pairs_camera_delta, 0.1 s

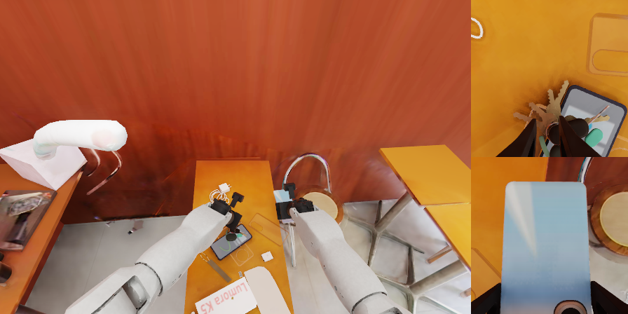R 222 222 1000, -6 18 98, 99 -11 8, 74. L -14 270 989, 21 39 90, 85 37 -36, 20. Base. Camera 976, 0 -69 -72

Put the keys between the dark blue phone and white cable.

R: position x=+0 y=+0 z=+0 grip=-16 | L: position x=+4 y=+9 z=-2 rotation rx=-0.8 ry=+1.2 rz=+1.1 grip=+31 | base forward=+0 left=+0 turn_left=+0.0
